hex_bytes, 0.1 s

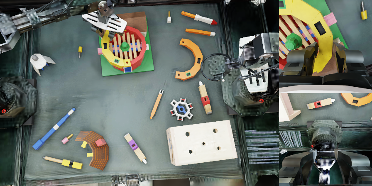R 334 649 210, 29 96 3, -5 -1 100, 38. L -121 786 403, -1 100 0, -93 -1 38, 28. Camera 901, 0 97 23, 100 0 0

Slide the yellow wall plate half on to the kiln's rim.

800800800800800800660800800800800800800620
